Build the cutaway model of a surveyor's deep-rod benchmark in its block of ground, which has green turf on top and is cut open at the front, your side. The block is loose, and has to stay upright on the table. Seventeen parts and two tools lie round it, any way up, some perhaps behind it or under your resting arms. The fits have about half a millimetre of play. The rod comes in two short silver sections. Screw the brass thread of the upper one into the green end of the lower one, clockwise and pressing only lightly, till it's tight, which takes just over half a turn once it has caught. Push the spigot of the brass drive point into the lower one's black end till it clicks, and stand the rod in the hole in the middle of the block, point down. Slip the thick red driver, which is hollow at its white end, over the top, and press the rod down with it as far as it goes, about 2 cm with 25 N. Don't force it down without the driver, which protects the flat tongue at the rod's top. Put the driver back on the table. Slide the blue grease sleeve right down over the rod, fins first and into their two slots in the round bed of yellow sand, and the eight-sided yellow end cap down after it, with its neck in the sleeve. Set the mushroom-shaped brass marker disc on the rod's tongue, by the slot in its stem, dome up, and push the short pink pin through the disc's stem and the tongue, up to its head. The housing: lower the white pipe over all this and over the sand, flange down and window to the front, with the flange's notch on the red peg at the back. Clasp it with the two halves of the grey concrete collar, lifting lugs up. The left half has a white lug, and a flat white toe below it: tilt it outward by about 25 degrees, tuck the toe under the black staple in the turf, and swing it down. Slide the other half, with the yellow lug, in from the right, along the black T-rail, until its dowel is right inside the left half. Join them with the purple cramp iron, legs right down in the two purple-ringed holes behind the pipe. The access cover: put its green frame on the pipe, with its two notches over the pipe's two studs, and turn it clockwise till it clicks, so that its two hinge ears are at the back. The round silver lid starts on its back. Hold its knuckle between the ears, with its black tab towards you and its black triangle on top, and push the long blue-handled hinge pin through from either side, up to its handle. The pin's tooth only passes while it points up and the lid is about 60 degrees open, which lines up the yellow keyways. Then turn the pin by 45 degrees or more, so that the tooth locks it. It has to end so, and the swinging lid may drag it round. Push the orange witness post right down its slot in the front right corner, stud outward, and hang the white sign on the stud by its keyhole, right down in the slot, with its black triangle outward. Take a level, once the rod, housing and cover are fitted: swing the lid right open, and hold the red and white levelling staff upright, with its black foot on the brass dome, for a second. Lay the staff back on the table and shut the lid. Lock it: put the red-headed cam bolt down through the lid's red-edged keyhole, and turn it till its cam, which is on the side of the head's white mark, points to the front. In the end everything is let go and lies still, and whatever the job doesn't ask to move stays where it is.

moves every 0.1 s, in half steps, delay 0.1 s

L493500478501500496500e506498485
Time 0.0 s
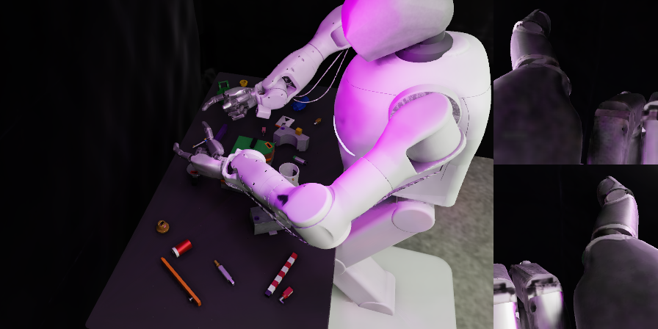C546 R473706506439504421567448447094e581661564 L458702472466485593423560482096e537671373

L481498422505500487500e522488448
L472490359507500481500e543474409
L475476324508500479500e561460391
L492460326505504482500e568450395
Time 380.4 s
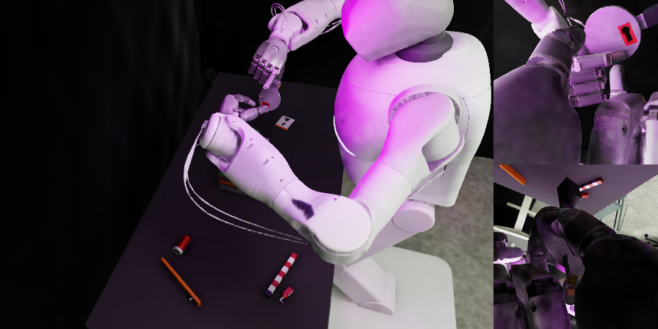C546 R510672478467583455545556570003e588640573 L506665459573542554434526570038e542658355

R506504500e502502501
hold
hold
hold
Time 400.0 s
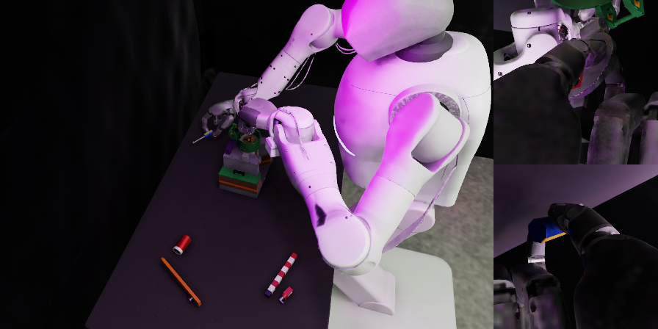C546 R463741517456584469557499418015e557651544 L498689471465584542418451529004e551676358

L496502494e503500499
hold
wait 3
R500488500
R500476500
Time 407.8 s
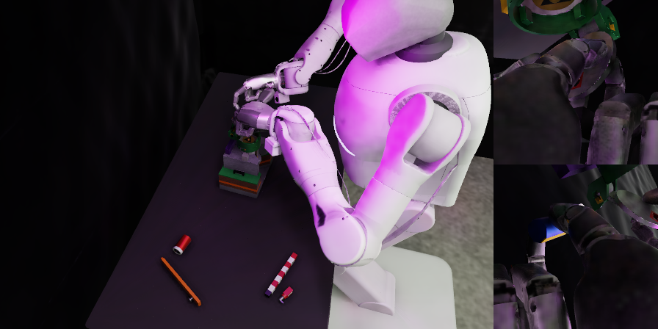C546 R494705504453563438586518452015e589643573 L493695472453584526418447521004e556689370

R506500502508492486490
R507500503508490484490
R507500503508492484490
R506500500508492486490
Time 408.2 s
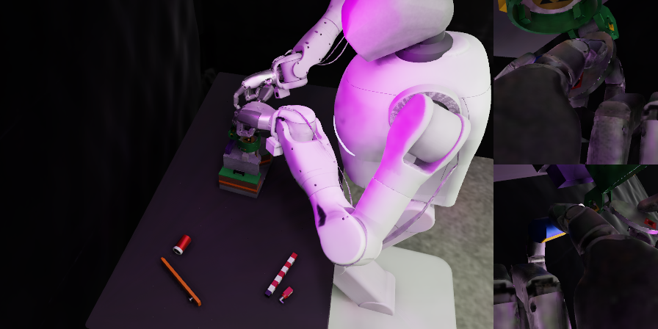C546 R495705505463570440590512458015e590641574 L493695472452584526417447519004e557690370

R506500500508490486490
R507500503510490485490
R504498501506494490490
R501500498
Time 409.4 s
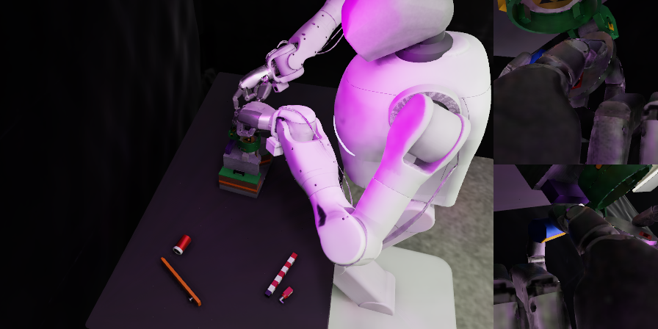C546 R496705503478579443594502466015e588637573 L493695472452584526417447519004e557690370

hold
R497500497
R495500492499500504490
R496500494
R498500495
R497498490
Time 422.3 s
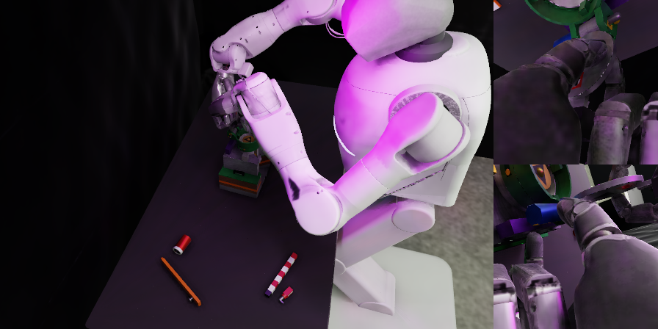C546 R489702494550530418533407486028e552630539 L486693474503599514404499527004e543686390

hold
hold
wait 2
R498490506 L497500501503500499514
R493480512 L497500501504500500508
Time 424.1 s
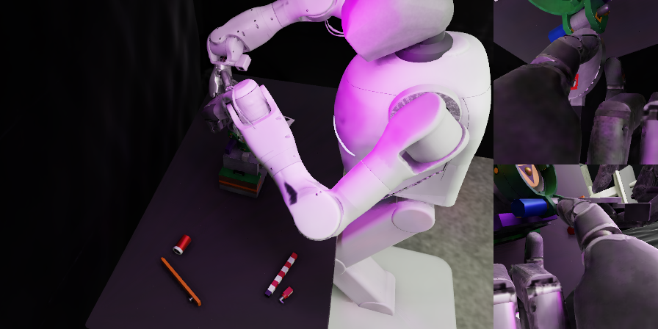C546 R487696497550530418533407486028e551627538 L483692473508597523404501528015e540681382

L495490490
L497492492
L498492493e490478481
Re495494490 L498492493e489474479
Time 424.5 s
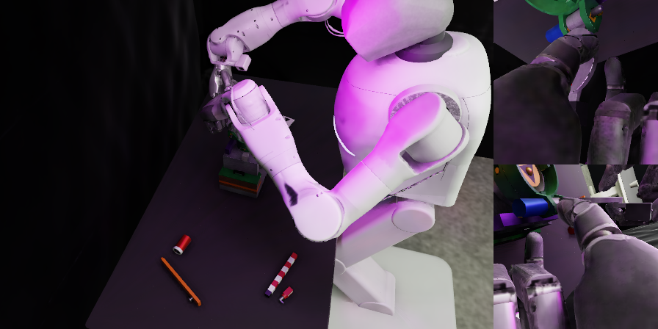C546 R487697497550530419533407486028e551627538 L482691471508597523404501528015e540680381

Re495494490 L495494492
L498494495
L498494495
L498494495e492480486
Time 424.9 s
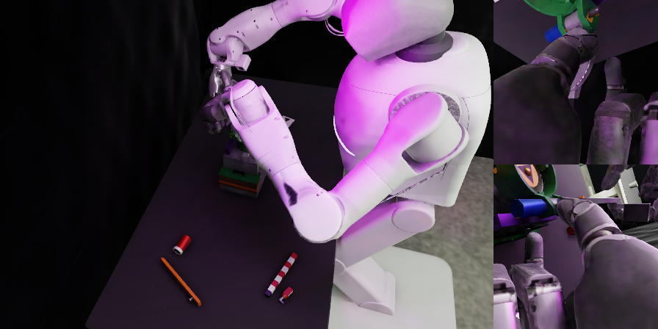C546 R487696497550530418533407486028e551626537 L481690469507597523404501528015e538677377

L498494495e489476483
L496494494
L498494495
L498494495
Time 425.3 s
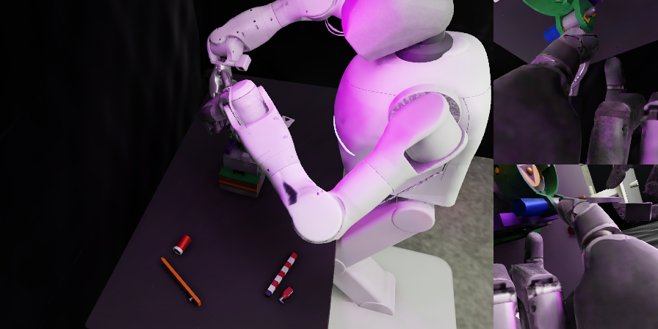C546 R487697497550530419533407486028e551626537 L481690468507597523404501528015e537674375

L498494495e492480486
L500494496e490476486
L497494497
L498496499
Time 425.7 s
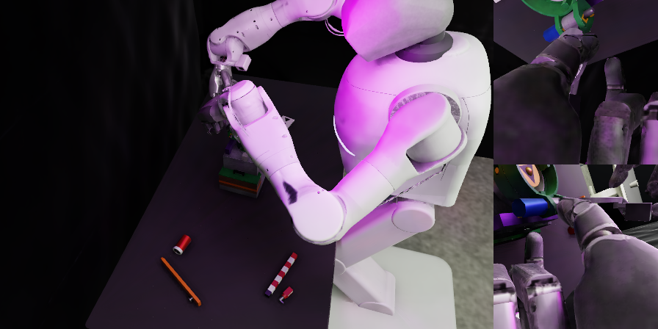C546 R487696497550530418533407486028e551626537 L481689467508597523404501528015e537671372

hold
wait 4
R504502506497500501500e503502508
R517504517493502502500e516500532
R534504530486506503500e532498562
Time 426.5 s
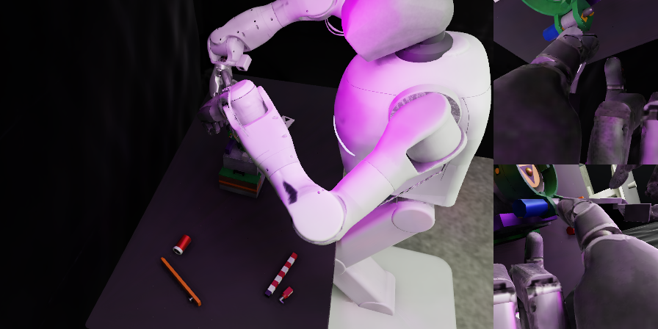C546 R488697498549529418534407488028e552626539 L481689466507597523404501528015e537671372

R542496535482508508500e550496581
R546482530480508514500e563498588
R545468522478506519500e570498585
R541460516480504524500e571500572
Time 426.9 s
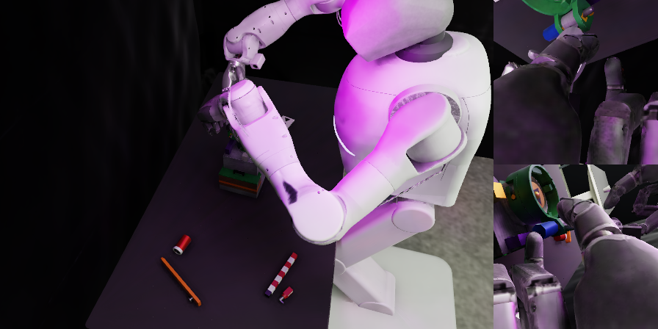C546 R498695503544520413540409499028e562626554 L481689467507597523404501528016e537671372

R532460510485502522500e560502555
R519472507491502514500e539502532
R507490505496502505500e515500512
hold
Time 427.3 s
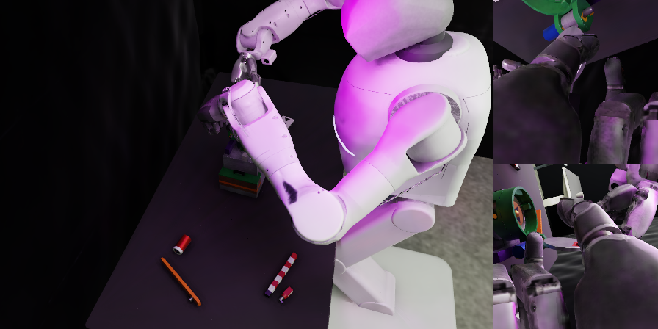C546 R503688505541517410552415507028e573626564 L481689467507597523404501528016e537671372

hold
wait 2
L498506495497498501500e501498496
L493524480496498505500e506492479
L489548455493498508500e517484455
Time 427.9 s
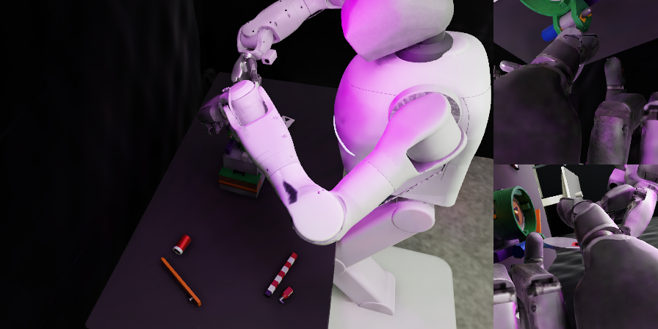C546 R503688505540517410552415507028e573626565 L480690465505597523404499527016e538669369

L487572429489498511500e527474435
L491590407486500514500e538464422
L500600382484504515500e550454414
L519606360484510515500e562446410
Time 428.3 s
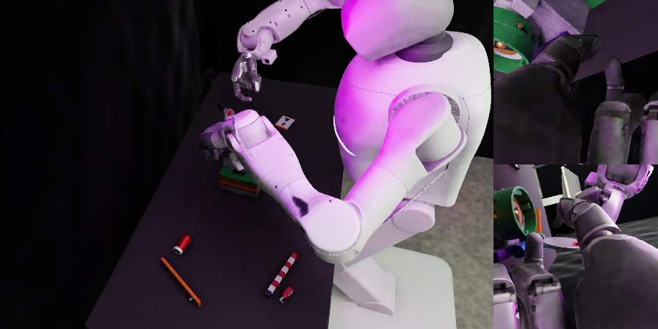C546 R503688505540517410552415507028e573626565 L478706450497599515404493528016e544664357

L540606344483514511500e574438413
L567602335483518504500e581432422
L591590334485520501500e588430433
L612574341486520497500e590430444
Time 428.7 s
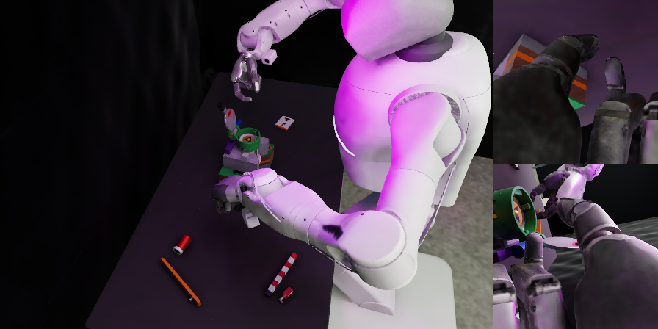C546 R503688505540517410552415507028e573626565 L490727417491600505409490540016e559651340

L624560359490520494500e587432458
L625544381493518491500e579438472
L615528405495516490500e567448483
L588514433498512493500e553462490
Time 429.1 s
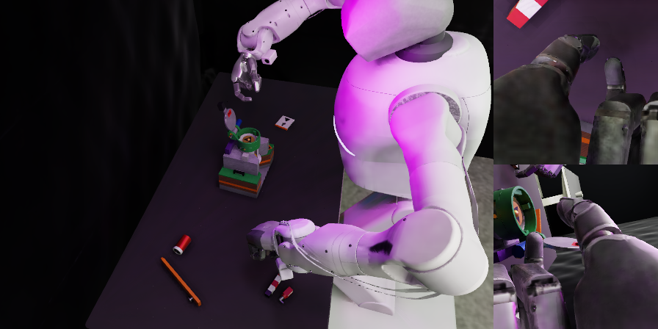C546 R503688505540517410552415507028e573626565 L518740388497600499417498555016e577637332

L553506462500506496500e532478495
L520502486e511492498
hold
hold
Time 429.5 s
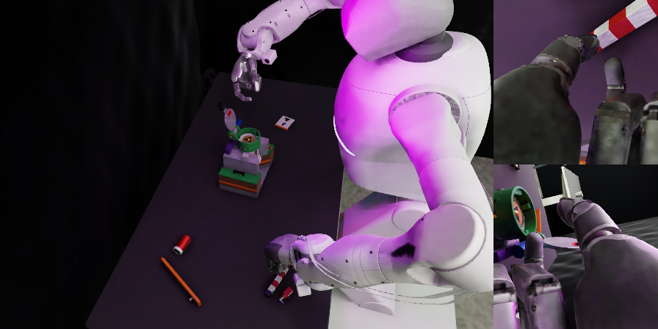C546 R503688505540517410552415507028e573626565 L525740383499600499418500557016e582633331

hold
hold
L501508503498500499512
L502514507498502499512
L500518506500502500506
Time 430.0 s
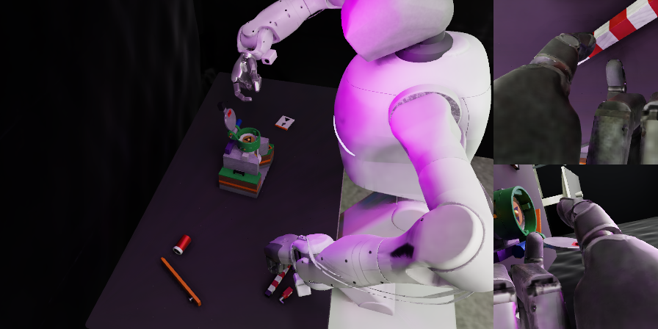C546 R503688505540517410552415507028e573626565 L525741384499600499418500558024e581634331

L499520504
L501512503
L501512503
L499516504
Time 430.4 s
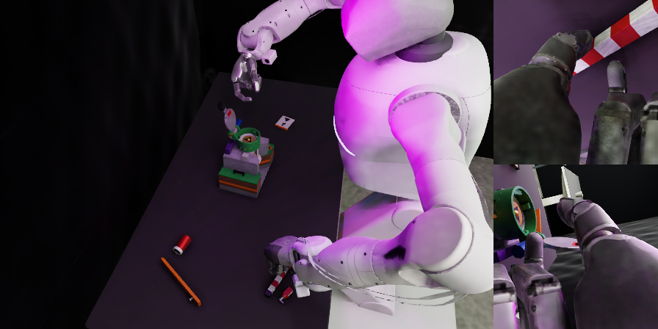C546 R503688505540517410552415507028e573626565 L525745384499600499419500558026e579636331

L499514504
L499510502500500500490
L500508500500498500490
L500506500500498500494
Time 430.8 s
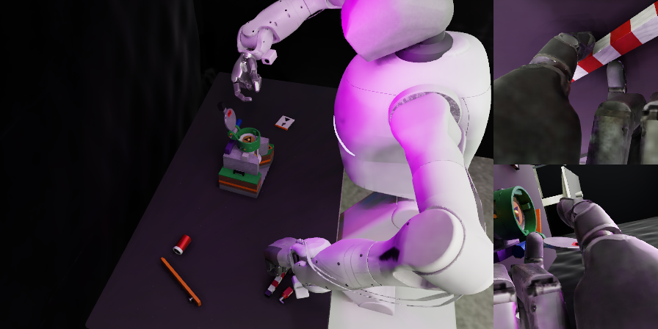C546 R503688505540517410552415507028e573626565 L525747385499600499418500558020e577637331

L500504500
L500502500500500500484
L500500500500500500485
L500500500500500500491
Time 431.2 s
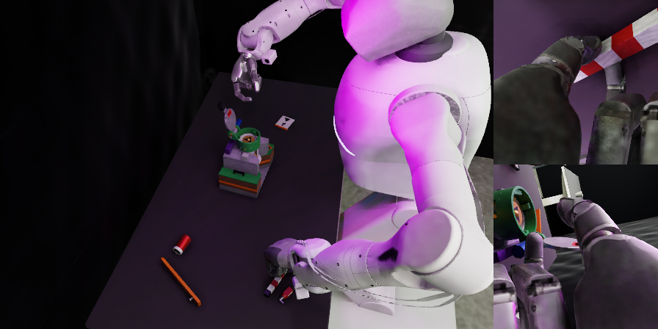C546 R503688505540517410552415507028e573626565 L525748385499600499418500558012e577638332

L500500500500500500491
L500500500500500500491
L500488500
L500476500
L498472499
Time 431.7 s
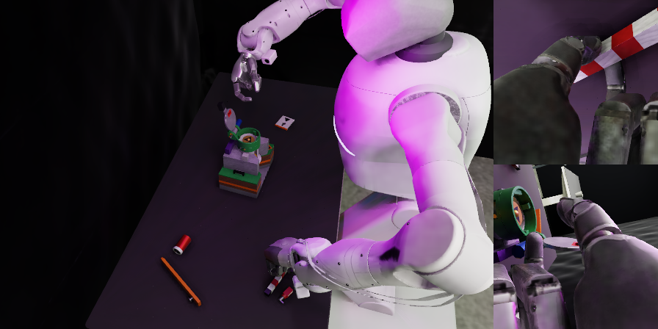C546 R503688505540517410552415507028e573626565 L525746385500600499418500558012e578637331

L498472499
L498482499
L501494498
hold
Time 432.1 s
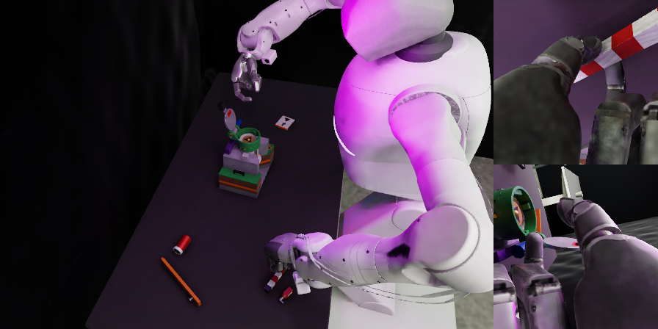C546 R503688505540517410552415507028e573626565 L525742385499600499418500558012e581635331

hold
hold
L494496510502500501491e496502500
L484488537510498502491e487508501
L470476574522496500491e474518505
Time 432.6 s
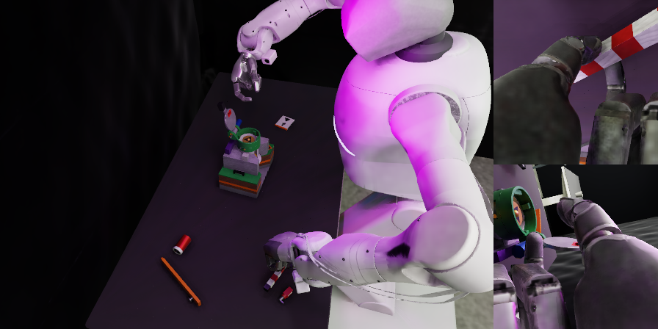C546 R503688505540517410552415507029e573626565 L524741387499600501418499557012e580635331

L461462609532494499491e465528508
L456448637539494498491e457536511
L455432656547492494491e451542516
L460414667555490491491e452548520
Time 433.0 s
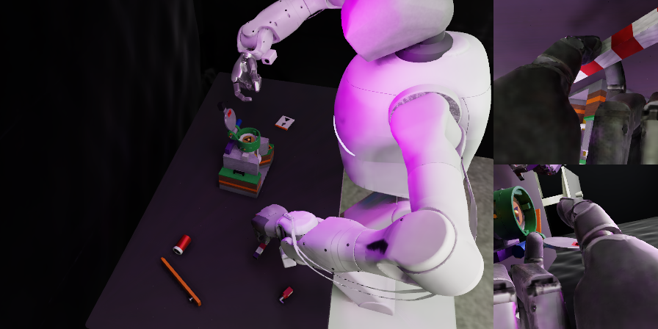C546 R503688505540517410552415507029e573626565 L515731411500597526415486551012e572641333

L468398668558490488491e454554525
L479388661560492484491e457558529
L485380646559492480491e463558531
L488376626558492477491e468558533
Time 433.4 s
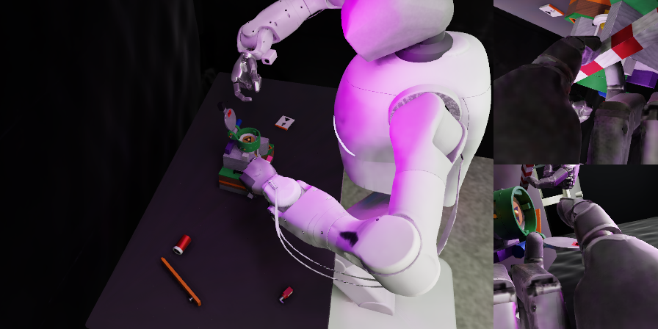C546 R503688505540517410552415507029e573626565 L508705450507572569409477534012e562654339

L491380603553492478491e475554533
L493392579547494477491e480548531
L495410558538496480491e486540527
L496432539527498485491e490530520
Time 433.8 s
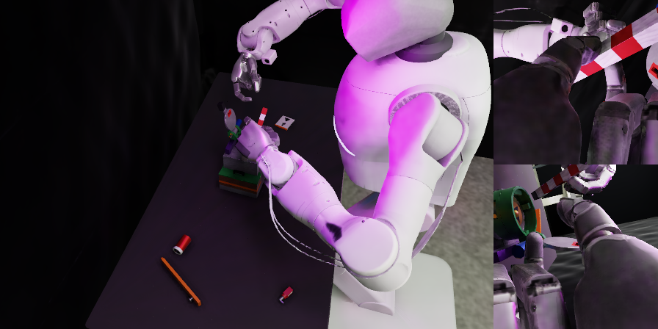C546 R503688505540517410552415507029e573626565 L507684466512545588404481523012e558663345

L498460521517498489491e496516511
L500486506506498496491e499506504
hold
hold
